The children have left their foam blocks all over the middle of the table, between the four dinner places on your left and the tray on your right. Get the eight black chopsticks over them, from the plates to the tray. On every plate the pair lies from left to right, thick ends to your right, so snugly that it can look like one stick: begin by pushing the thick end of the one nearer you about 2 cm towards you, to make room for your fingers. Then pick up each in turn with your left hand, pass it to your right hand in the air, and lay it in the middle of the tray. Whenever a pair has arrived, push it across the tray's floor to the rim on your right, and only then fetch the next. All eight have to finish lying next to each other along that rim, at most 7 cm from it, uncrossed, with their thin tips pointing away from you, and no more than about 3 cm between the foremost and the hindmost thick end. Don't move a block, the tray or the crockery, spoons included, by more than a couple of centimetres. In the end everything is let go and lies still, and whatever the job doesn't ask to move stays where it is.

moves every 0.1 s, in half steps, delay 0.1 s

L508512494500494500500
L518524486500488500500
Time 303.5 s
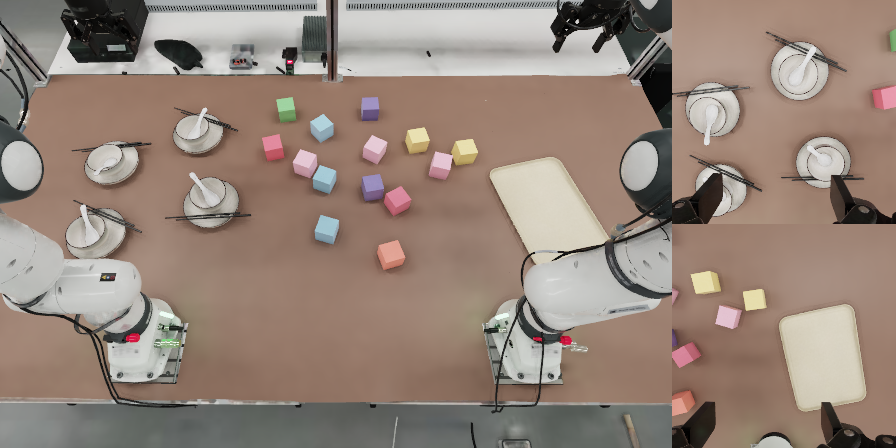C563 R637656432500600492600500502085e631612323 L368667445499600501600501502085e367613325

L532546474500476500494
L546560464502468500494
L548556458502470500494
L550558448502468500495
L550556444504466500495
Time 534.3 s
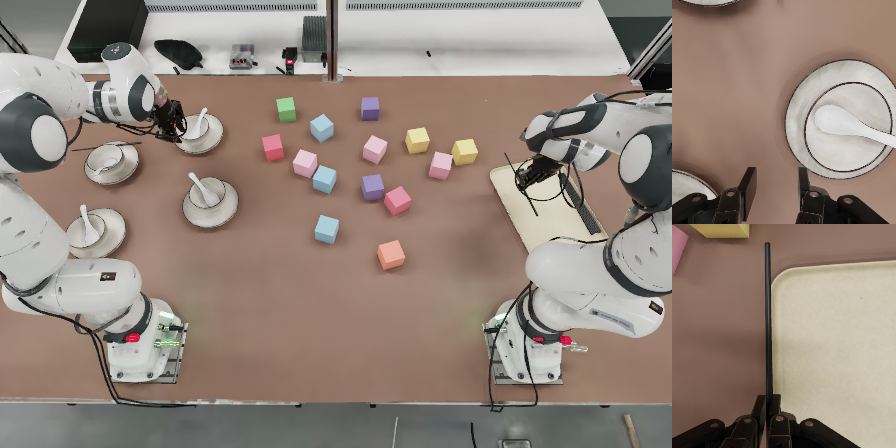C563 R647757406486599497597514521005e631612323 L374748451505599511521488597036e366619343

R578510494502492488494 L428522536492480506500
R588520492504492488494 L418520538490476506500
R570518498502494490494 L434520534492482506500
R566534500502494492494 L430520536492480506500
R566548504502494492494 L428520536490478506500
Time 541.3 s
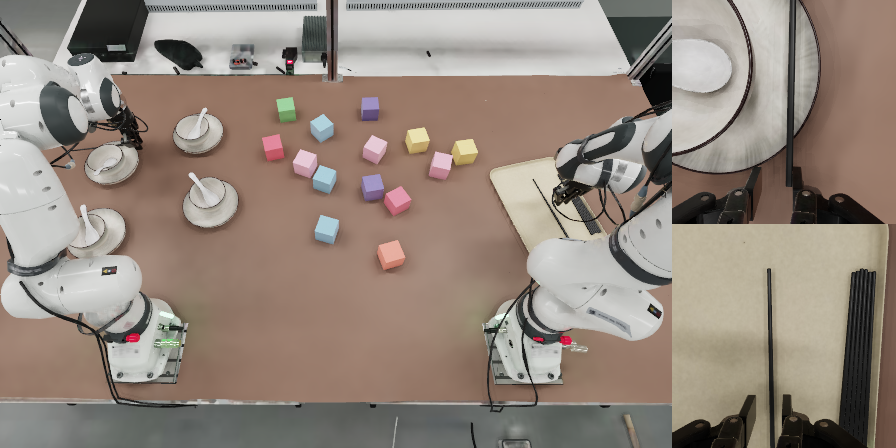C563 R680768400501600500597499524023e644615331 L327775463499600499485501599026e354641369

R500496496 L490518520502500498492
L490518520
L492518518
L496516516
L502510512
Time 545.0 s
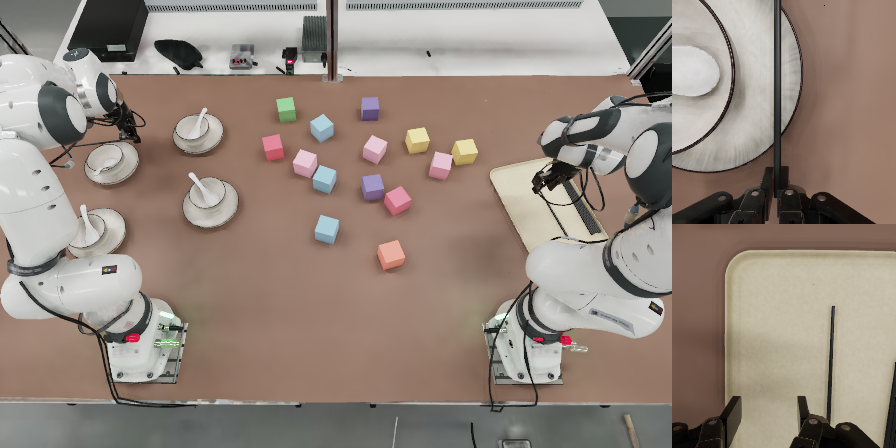C563 R659756405494600498596507526048e633612322 L326772466501600500485500599005e353641369

R420476526498508506500 L520458528
R432480522498506504500 L522466526
R434482524498506504500 L532452518500500502494
R436484522498508504500 L538440508
R432486524498508506500 L546426500498500504494
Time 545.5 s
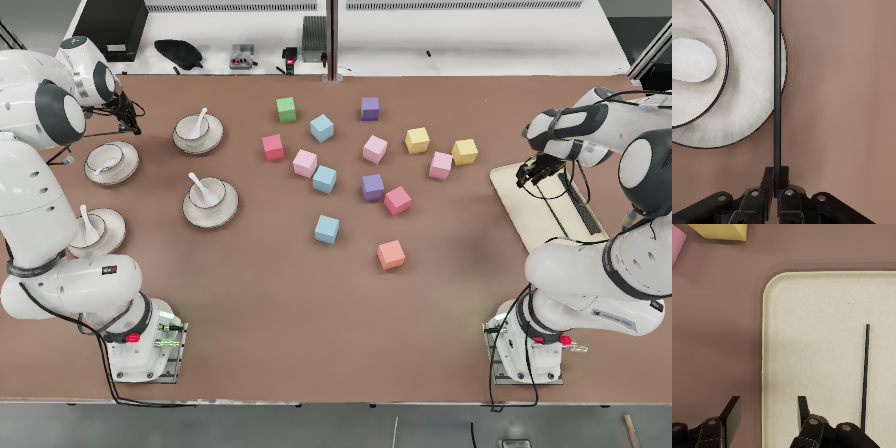C563 R647754408490599497596510525048e630612321 L330764469502600501487500599005e354639367

R448488520500506504500 L536440496
R446488520500506504500 L548454488500504504494
R442490522498508504500 L562470478502508506494
R434490524498508506500 L576480470504514506494
R446490522498506504500 L560488476504512506494
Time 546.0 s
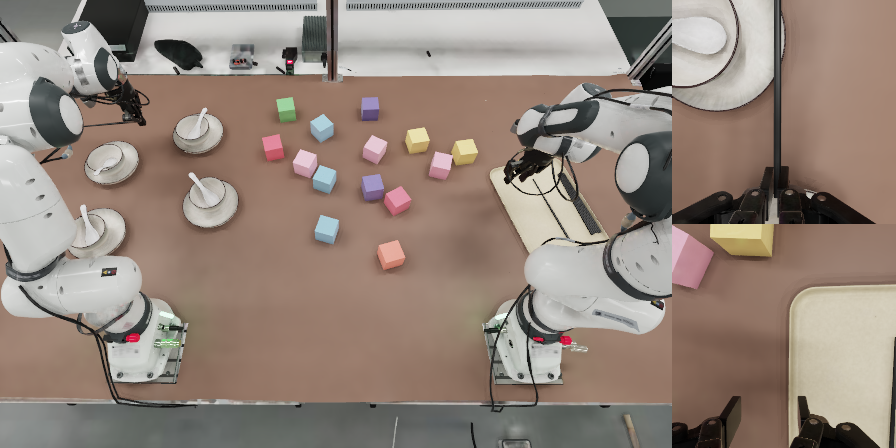C563 R637752410487599497596514523048e628612321 L340754469503600501491499600005e358633363

R444492522498506504500 L560492476506516508494
R440494524498508506500 L560498476508520508494
R432494526496508506500 L570502474510524508494
R442496524496506506500 L554502478508520508494
R440498526496506506500 L558500478508522508494
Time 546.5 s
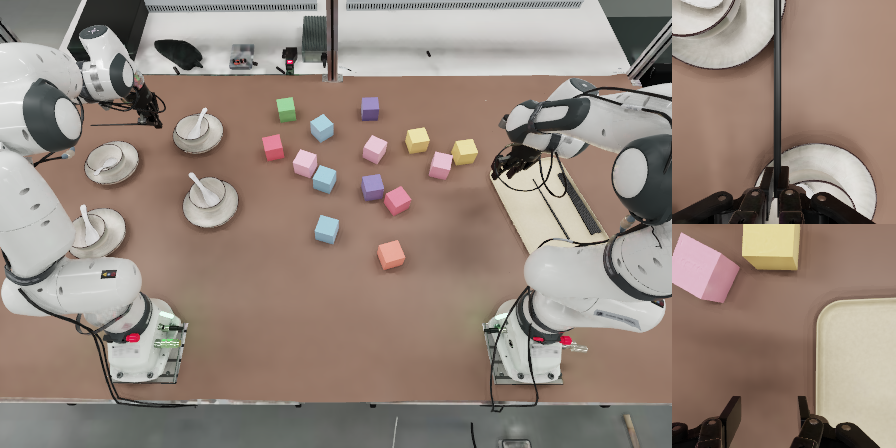C563 R627751413484599497596516521048e627612321 L355753465504600504502496600005e362629358

R436500528496508508500 L562498478508524510494
R430502530496508508500 L572498478510526508494
R440506528496508508500 L556498482508522508494
R438508530496506508500 L560498480510522508494
R434508530496508508500 L560498480510524508494
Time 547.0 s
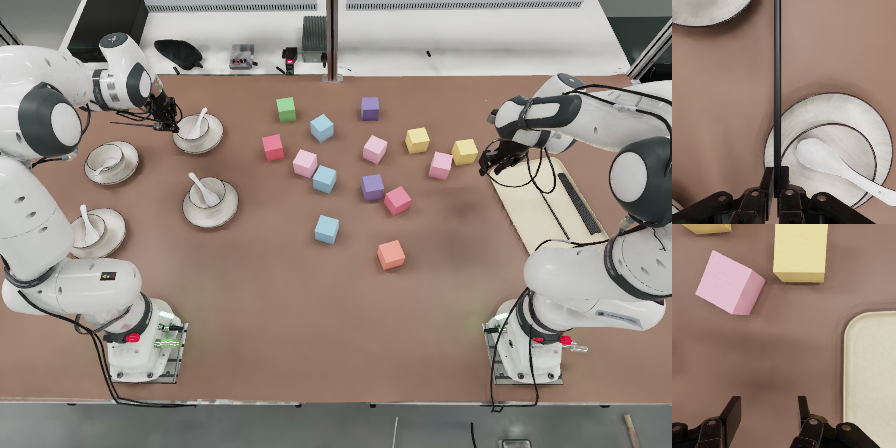C563 R618749415481598497596519520048e626612322 L369753460505600507515493599005e365625354

R428506532496508508500 L572498478512526506494
R438506530496506508500 L558498482510522506494
R436506530496506508500 L562496482510522506494
R434506532496508508500 L564496482510524504494
R426506534496508510500 L574496480510526504494
